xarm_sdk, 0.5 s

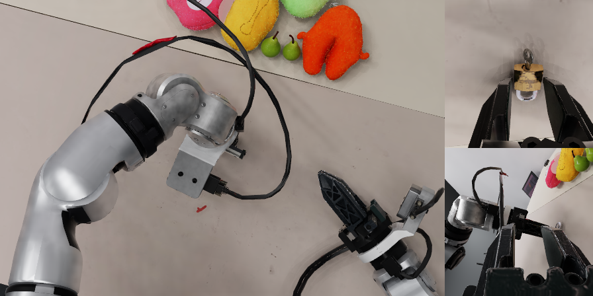R 285 -97 95, 60 80 9, 37 -17 -91, 23. L 323 50 16, 12 -4 -99, 23 97 -1, 24. Camera 124 -4 846, 22 5 -97, 24 -97 0
right.set_servo_cartesian([284.5, -96.9, 95.3, -84.1, -23.7, -39.2])
right.set_gripper_position(238)
left.set_servo_cartesian([323.4, 49.9, 15.6, -179.5, 6.9, 166.7])
left.set_gripper_position(245)

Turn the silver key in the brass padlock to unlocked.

right.set_servo_cartesian([284.4, -96.9, 95.2, -84.0, -23.7, -39.2])
right.set_gripper_position(245)
left.set_servo_cartesian([323.6, 50.3, 15.6, -179.5, 6.9, 166.8])
left.set_gripper_position(415)
